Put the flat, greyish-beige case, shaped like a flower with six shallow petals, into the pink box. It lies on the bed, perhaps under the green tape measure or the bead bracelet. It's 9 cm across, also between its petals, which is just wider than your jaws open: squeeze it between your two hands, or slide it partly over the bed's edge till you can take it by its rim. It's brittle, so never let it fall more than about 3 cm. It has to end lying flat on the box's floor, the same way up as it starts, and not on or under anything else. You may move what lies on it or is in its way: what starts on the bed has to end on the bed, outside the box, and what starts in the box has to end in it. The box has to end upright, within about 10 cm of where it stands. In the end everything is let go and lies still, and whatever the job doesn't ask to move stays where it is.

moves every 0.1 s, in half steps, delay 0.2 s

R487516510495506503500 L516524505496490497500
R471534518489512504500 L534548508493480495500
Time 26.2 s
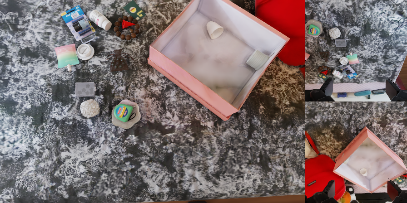C576 R578571271502587549400504497087 L422573268499587550400499498088

R450560533478520510491 L559584515488468491500
R439572539474524510491 L572600517484460488500
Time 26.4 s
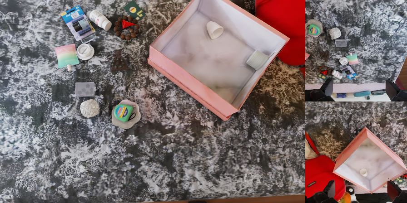C576 R576574272502588547400503500087 L425577269497588548400501493088

R430582546470528512484 L581612521482456487500
R428582547470528512493 L581612521482454487500
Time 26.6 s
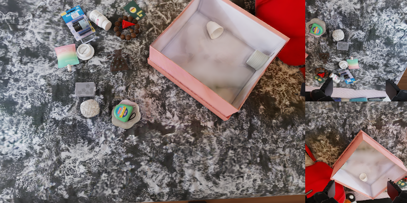C576 R571581275502592539400499508079 L431586270495590543402504481088

R429582549468530513487 L580614520483456489500
R430582548470528512493 L580612520484454488500
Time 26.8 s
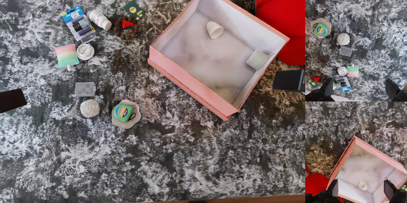C576 R564588280502596530402497517072 L439597272493593537406506466088

R428582547470530512487 L581612521484456488500
R427584545470528512493 L581612521483454486500
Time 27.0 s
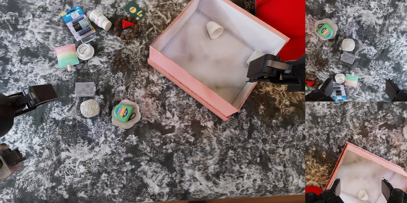C576 R557596284500598520404495527065 L446607274491595530412507453088

R427582545468530513488 L581614519482456487500
R428582547470528512493 L581612519482454487500
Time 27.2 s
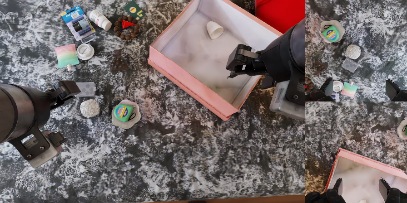C576 R551604289498599510407494536059 L453617276491597524420508440088

R426582548471530514488 L581612519482456487500
R426582548471528514493 L581612521483454486500
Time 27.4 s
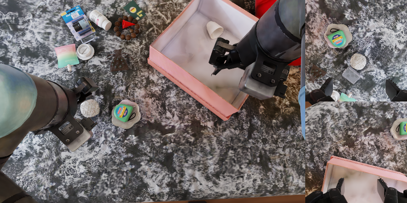C576 R544611293494600501411495545053 L461628278492598517430507429088

R429580544470528512488 L581610521484456488495
R430576543470526512494 L580608520484456488495
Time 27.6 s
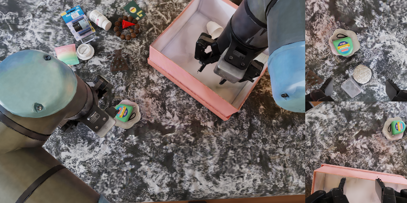C576 R538619297490599492416495554047 L468638280494599510442505419088

R445560533478522510491 L566586516486466492495
R459544525483516507500 L551564513489474492500
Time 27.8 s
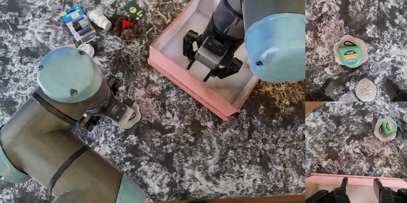C576 R531626301485598484421498561041 L475648281497600505454503411084

R479522512493508504500 L525530509495488496500
R490508506 L512512505499494498500
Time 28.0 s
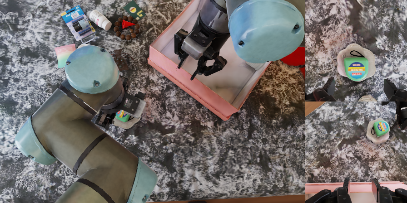C576 R527630304482596480425499566038 L480655283499600500463500407083

hold
hold
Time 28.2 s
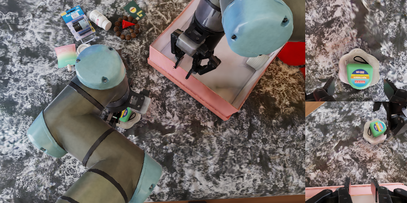C576 R526632304481596478425500567037 L482657283500600500465500407083

hold
hold
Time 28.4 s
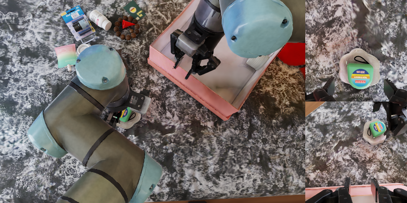C576 R526632304481596478425500567037 L482657283500600500465500406083

L502520499
L501542497
L501548497
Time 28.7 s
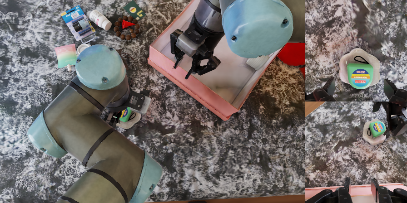C576 R526632304481596479425500567037 L482657283500600500465500406083

L501538497
L502526499
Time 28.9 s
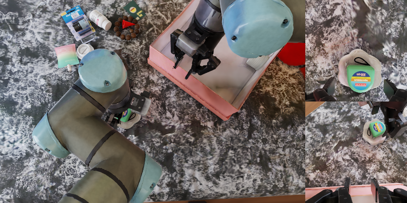C576 R526632304480596479425500567037 L482662283500600500465500406083

L499524498
L500522500
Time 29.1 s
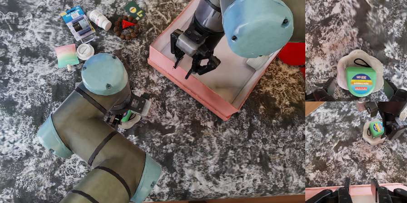C576 R526632304480596479425500567037 L482665283500600500465500406083

L499524498
L500522500
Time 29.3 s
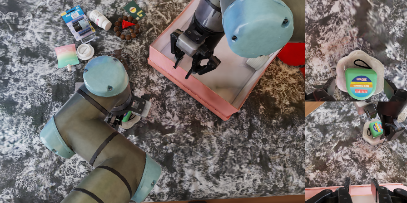C576 R526631304480596479425500567037 L482666283500600500465500406083

L499522498
L500514500500500500460
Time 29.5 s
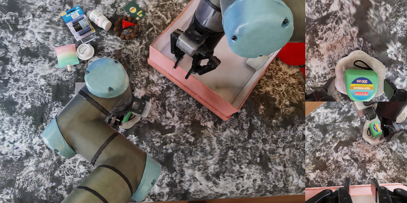C576 R526631304480596479425500567037 L482668283500600500465500406083

L499508498500500500460
L500500500500500500460
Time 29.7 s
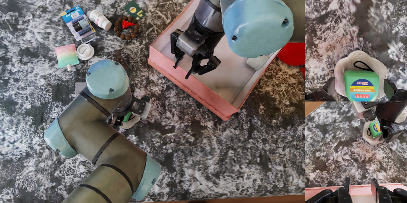C576 R526631304480596479425500567037 L482670283500600500465500406083

L500500500500500500460
L500500500500500500460
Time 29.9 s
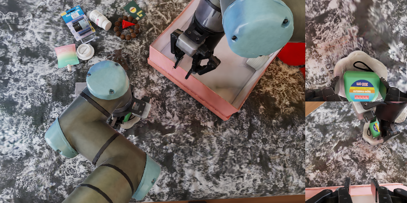C576 R526631304480596479425500567037 L482670283500600500465500406058

L500500500500500500460
L500476500500500500460
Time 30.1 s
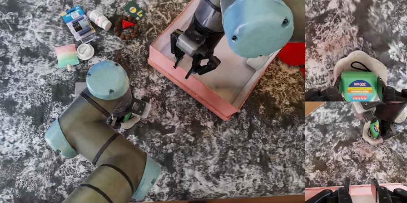C576 R526631304480596479425500567037 L482670283500600500465500406058

L500450500
L501434502
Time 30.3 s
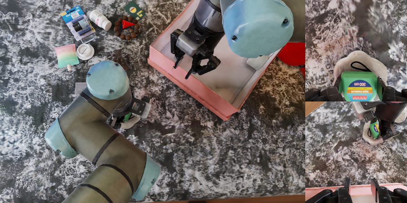C576 R526631304480596479425500567037 L482670282499600500465499406058

L501440502
L501464502
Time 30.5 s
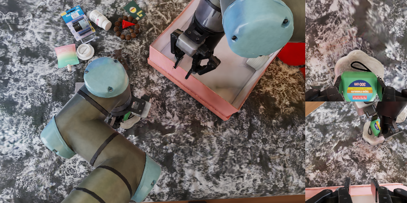C576 R526631304480596479425500567037 L482663282499600500465499406058

L501484502
hold
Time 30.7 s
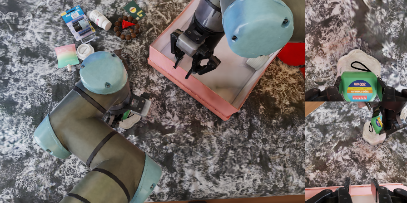C576 R526631304480596479425500567037 L482659282499600500465500406058

hold
L501498481500490500490
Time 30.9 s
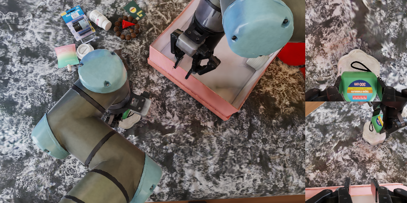C576 R526631304480596479425500567037 L482659282500600500465500406058

L501498461500478500490
L501500428500462500490
L500500413500452500490
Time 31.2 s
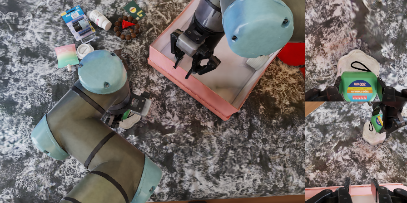C576 R526631304480596479425500567037 L482659280500600500470500404058

L501500403500448500490
L501500403500446500490
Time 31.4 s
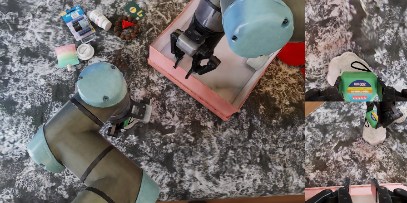C576 R526631304480596479425500567037 L482659272500600500485500401058

L502508405500448500490
L500514406500448500490
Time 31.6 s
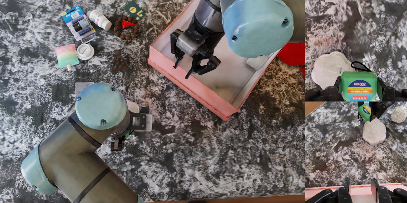C576 R526631304480596479425500567037 L482659263500600500502500400058

L500542429500468500490
L500566450500488500490
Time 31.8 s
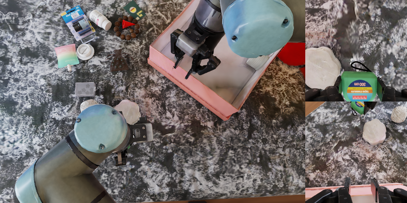C576 R526631304480596479425500567037 L483660254500600500519500402058

L500574475
L499564487
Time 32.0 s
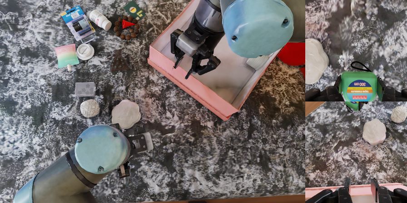C576 R526631304480596479425500567037 L483665250500600500524500403058

L499546498
L497538499
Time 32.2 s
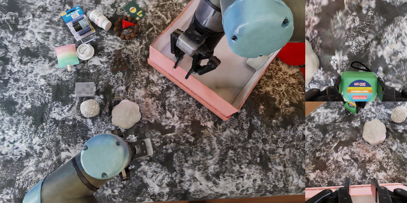C576 R526631304480596479425500567037 L483671248500600500524500403058

L497520499500500500520
L497510499500500500520
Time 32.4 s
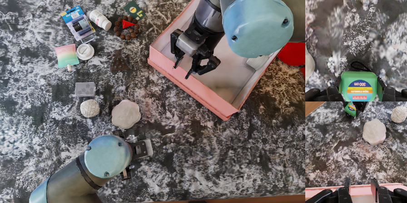C576 R526631304480596479425500567037 L483675248500600500524500403058

L497502499500500500520
L499500498500498500515
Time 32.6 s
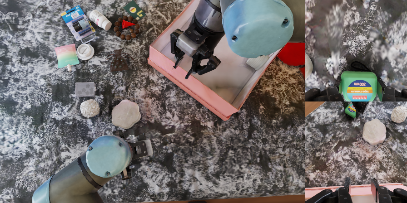C576 R526631304480596479425500567037 L483676248500600500523500403063

hold
hold
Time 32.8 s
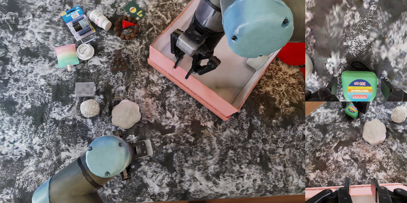C576 R526631304480596479425500567037 L483676248500600500524500403078

hold
hold
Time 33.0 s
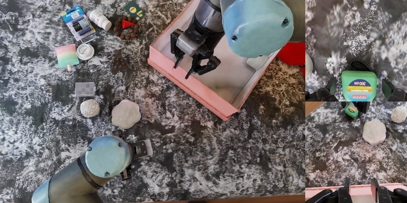C576 R526631304480596479425500567037 L483676248500600500524500403078

R487516498 L500472500
R474532494 L500444500
R451556486 L493428520504490495494
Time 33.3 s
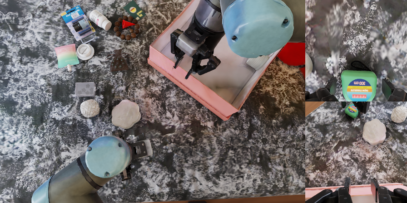C576 R526632304480596479425500567037 L482675248500600500524500403078

R437570482 L482434538506480490494
R428580478 L473464554509464483484
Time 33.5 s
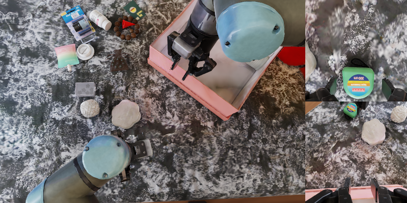C576 R522636303481596479425499567037 L482668248500600500525500403078

R427582479 L474488556510458481489
R427584479 L472510557512452480480
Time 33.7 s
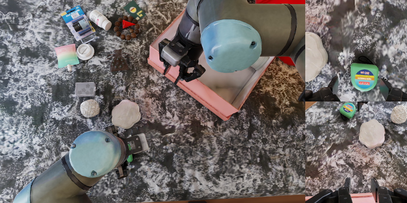C576 R516643302480596479425499567037 L480663253505600503534501406072

R427584479 L471512555512452480489
R429580480 L471512555512452480481
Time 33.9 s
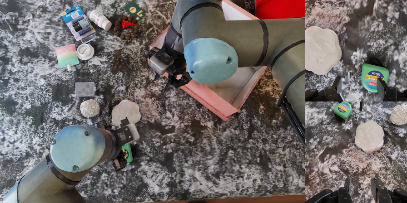C576 R509650300480596479425499567037 L477664258510599508548502412062

R434574480 L472510552513454482490
R447558484 L477508540508466486487
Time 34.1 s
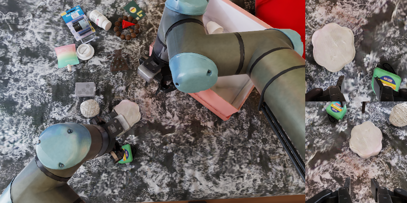C576 R503658298480596479425499567037 L475665263515598514561502421052

R460544486 L483506530506476490500
R480524493 L492504514502488495500
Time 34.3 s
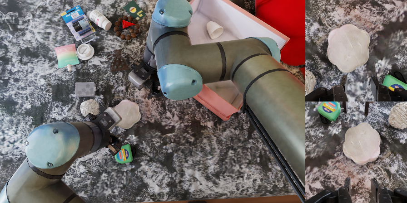C576 R497663297480596479425499567037 L472666268518596520571501430043

R491512496 L497502506501494497500
R499504498
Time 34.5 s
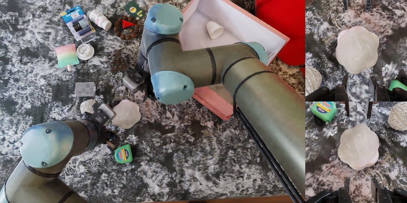C576 R495666296480596479425499567037 L471666270519596521574500433039

R499504498
hold
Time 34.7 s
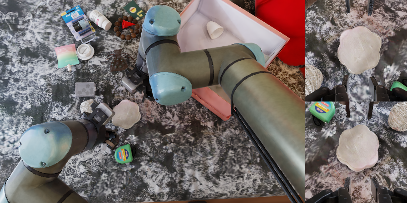C576 R495666296480596479425500567037 L471667269519596521575500433039

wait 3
R499508498 L503508501
R500518496 L505516502
R499520494 L505518502
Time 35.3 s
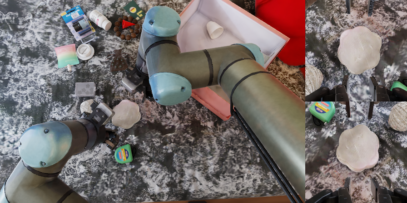C576 R495667296480596479425500567037 L471667270519596521575500434039

R498514497 L503516501
R497510499 L500514500
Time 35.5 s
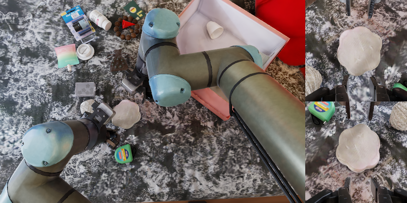C576 R495669295480596479425500567037 L472668270520596522575500434039

R499512498 L500514500
R498512497 L503514501
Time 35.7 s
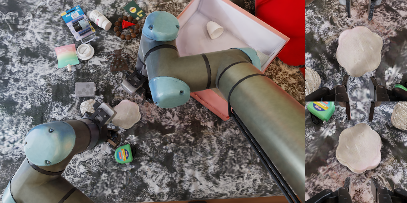C576 R494670295480596479425500567037 L472670270520596522575500434039

R497512495 L503514501
R494516494 L505520504
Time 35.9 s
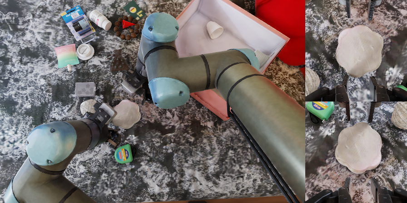C576 R494671295480596479425500567037 L472671270520596522575500434039

R492522490 L507524508
R489518488 L510520510
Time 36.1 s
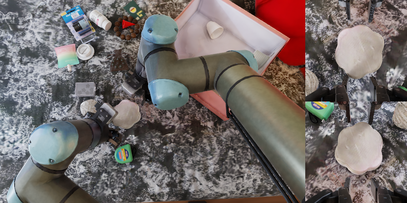C576 R494672294480596479425500567037 L473672271520596522575500434039

R487512484 L514510513
R489504488 L514502513
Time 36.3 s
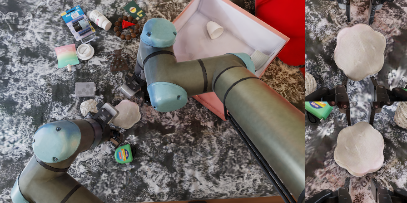C576 R493674293480596479425500567037 L473674272519596521575500434039

R491500491 L510500510
R495498496 L506500506
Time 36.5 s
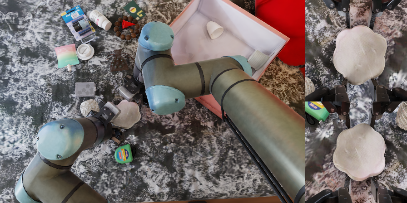C576 R492675292481596478425500567037 L475675273519596521575500434039

R496498497
R498486497 L504488503
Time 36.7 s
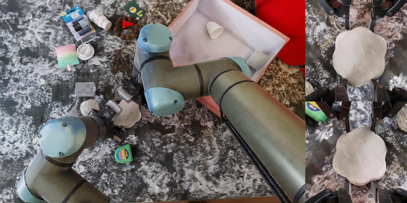C576 R491675292480596479426500567037 L475675273519596521575500434039

R498474497 L504474503
R499466498 L504466503
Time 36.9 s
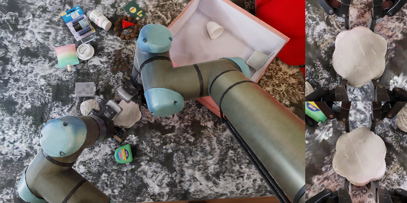C576 R491675292480596479426500567038 L475675273519596521575500434039

R499470498 L504466503
R499480498 L504478503
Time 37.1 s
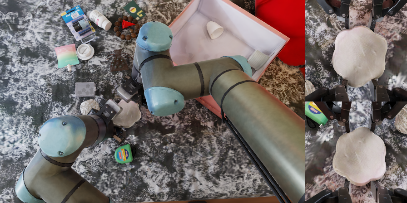C576 R491671292480596479426500567038 L475672273519596521575500434039

R499490498 L504488503
L504496503
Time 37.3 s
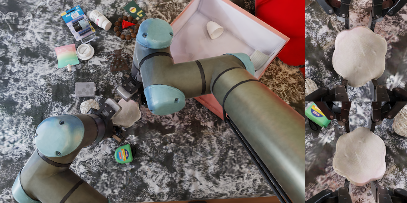C576 R491669292480596479426500567038 L475670273519596521575500434039

L504496503
L504496503
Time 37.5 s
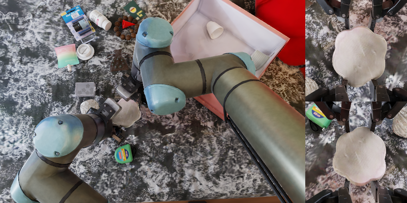C576 R491669292481596479426500567038 L475670273519596521575500434039

L504496503
L504496503
L504496503
R507466501498508501500 L510466513502508499500
R518436504498516501500 L516434521502516499500
R535398510500526500500 L527396533502526499500
R544386512500530500500 L535382538502530499500
